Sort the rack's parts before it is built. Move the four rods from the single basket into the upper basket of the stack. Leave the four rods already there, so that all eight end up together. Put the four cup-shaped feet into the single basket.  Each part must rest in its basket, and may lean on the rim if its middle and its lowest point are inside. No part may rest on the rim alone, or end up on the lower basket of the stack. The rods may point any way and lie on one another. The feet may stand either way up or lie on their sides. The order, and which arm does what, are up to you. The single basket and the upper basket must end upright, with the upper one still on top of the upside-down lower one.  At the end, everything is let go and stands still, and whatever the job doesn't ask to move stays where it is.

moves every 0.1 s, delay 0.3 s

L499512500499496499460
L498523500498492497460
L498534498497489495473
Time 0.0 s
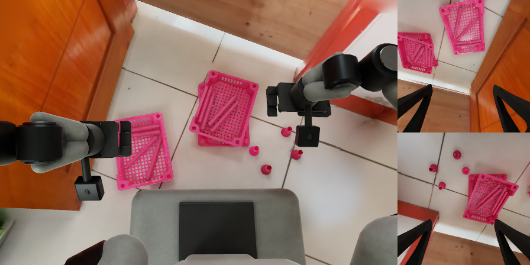C573 R557656309499600502400499501089e617599248 L454642289502595530400502499089e410614208

L497537497497488494493
L497538497497487494500
L497537498498487494500
L497537498498486494500e509521485
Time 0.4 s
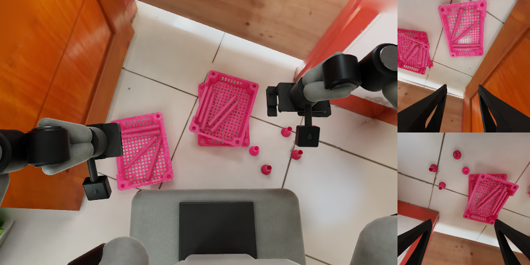C573 R557656309499600502400499501089e617599248 L452653289501596528401506486046e412618204

L497537497497486494500e510524486
L496533500499485495500
L492530504500484496500
L496535500499484494500
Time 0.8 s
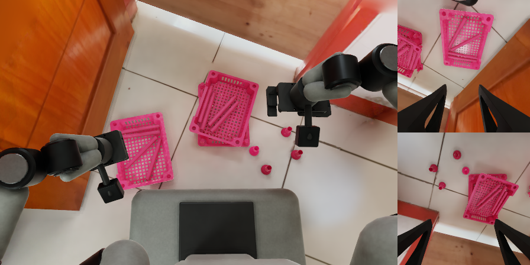C573 R557656309499600502400499501089e617599248 L451670286505597523406512467047e414623198

L496537497498484494500e514521486
L494536498498483494500e516525487
L493533501499481494500
L489528505499480496500
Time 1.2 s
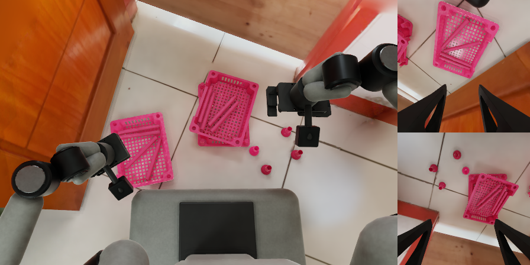C573 R557656309499600502400499501089e617599248 L448681288504597523416516449047e417628194

L492531503498480495500
L492528504498480496500e517522496
L492526505498480496500e521527497
L491519511498479497500
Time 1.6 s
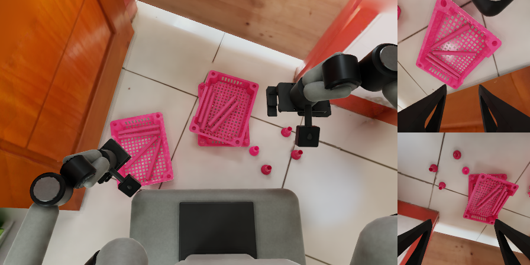C573 R557656309499600502400499501089e617599248 L445696287505598520436519426047e423636190

L489516514497479499500
L493513517496481500500
L494511519495481500500e505514521
L496507527495481502500e503513531
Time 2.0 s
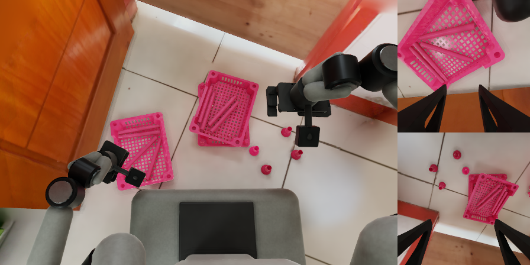C573 R557656309499600502400499501089e617599248 L442706289504598517461517410047e427643192

L499506533496480503500
L502504538496483504500
L503503540496484505500
L506503541497486505500e504502552
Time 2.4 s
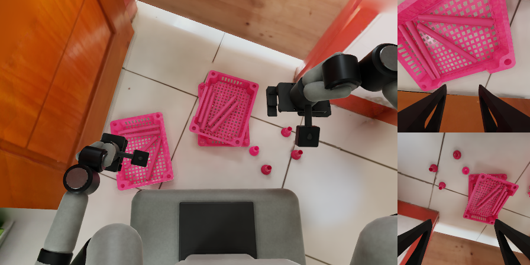C573 R557656309499600502400499501089e617599248 L441711295500600510483510402047e429647200

L507502538498488505500e505498548
L502499528499493504500
L502499523500494503500
L504502518499495503500
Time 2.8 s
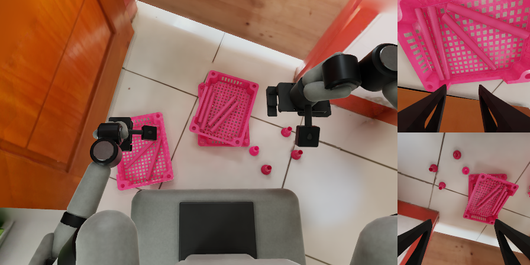C573 R557656309499600502400499501089e617599248 L444716309492600501506501400047e431651219

L508505514498496502500e503494525
L505502514499496501500e498490524
L500499515500497502500
L497498513501498502500
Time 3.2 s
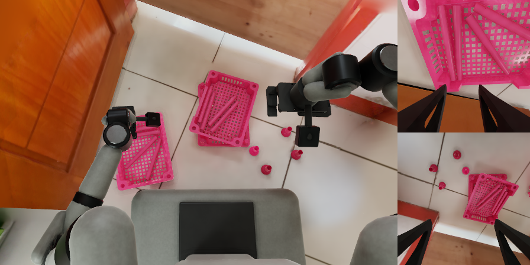C573 R557656309499600502400499501089e617599248 L445717316488599498513500401047e434651228

L501501507
L503504502e495492507
L501506501e493490508
L497504502
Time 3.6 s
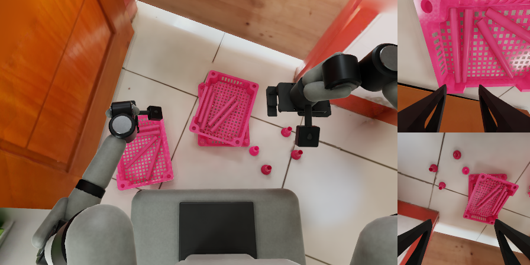C573 R557656309499600502400499501089e617599248 L446717320487599496517498401047e434648235

L492502504502499502500
L496503503
L497502502e496494505
L498501502e496493504
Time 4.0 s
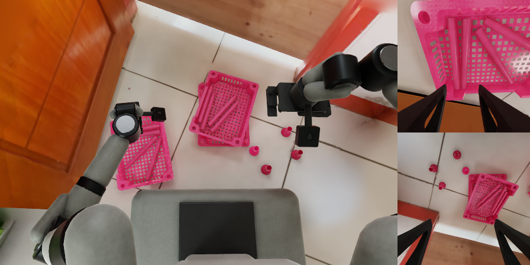C573 R557656309499600502400499501089e617599248 L447720319488599496516498401047e433647236

L498498503
L496499502
L496499501
L496499501
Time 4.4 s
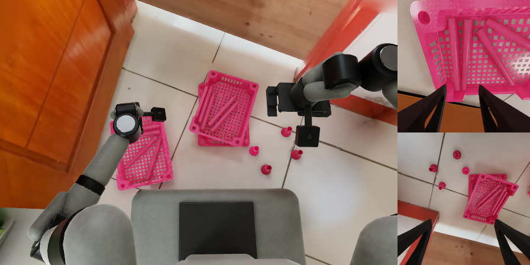C573 R557656309499600502400499501089e617599248 L448720320488599496517498401047e433646237

L497499502
L499499502
hold
hold
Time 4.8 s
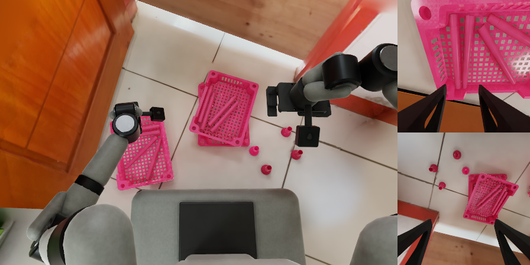C573 R557656309499600502400499501089e617599248 L446720320487599497517499402047e432646237

hold
L505506499501500493500
L510512499502501486500
L506523499502500489500
L505536495500500495500
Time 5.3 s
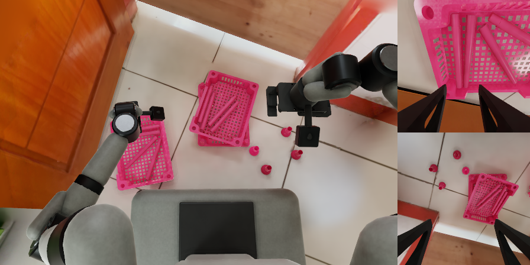C573 R557656309499600502400499501089e617599248 L447720321489599498517500401047e432646237

L506536496
L508529499
L506516501500501499496
L506506501
